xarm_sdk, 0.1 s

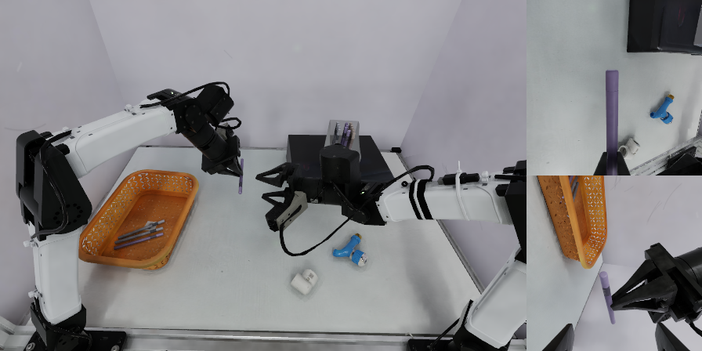R 289 13 230, 31 92 -24, 6 23 97, 59. L 357 80 216, 19 -47 -86, 4 -87 49, 7. Camera -169 10 668, 75 1 -66, 2 -100 1
right.set_servo_cartesian([289.1, 12.9, 230.3, 103.7, 1.2, 161.6])
right.set_gripper_position(535)
left.set_servo_cartesian([357.4, 80.2, 216.4, 150.3, -8.7, 7.2])
left.set_gripper_position(67)

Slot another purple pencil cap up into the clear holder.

right.set_servo_cartesian([293.7, 52.9, 234.8, 100.6, 5.3, 159.3])
right.set_gripper_position(538)
left.set_servo_cartesian([357.8, 72.9, 240.0, 147.1, -10.2, 7.9])
left.set_gripper_position(0)
